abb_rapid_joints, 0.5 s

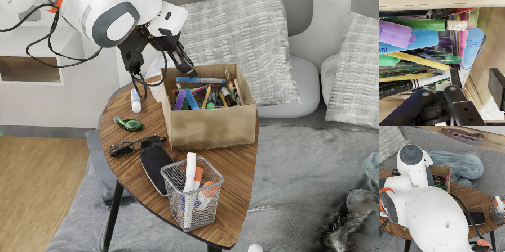R joints -8 27 33 -103 -16 157 23, 709 309 120, 48 30 -83, -22 95 22, 32. Camera 656 -1123 820, 3 86 -52, 100 -4 -1
MoveAbsJ [-7.8,26.7,33.2,-103.3,-16.1,156.7,23.4], vmax, fine, tool0;
g_MoveTo 32.2;

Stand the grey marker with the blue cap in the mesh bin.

MoveAbsJ [-7.3,28.2,32.6,-105.9,-17.4,160.7,23.4], vmax, fine, tool0;
